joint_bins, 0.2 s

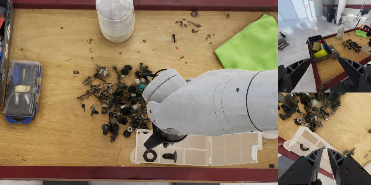R joints 35 -77 -60 -115 154 35 -22, 289 -105 43, -9 -7 -99, 62 -79 0, 15. L joints 130 -62 -167 -128 -15 49 -82, 259 414 233, 75 -30 -59, -39 -92 -2, 90. Camera 162 -24 918, 26 0 -96, 2 -100 0

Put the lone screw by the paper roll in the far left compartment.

135 132 128 126 128 133 130 42 128 128 128 128 128 128 128 255
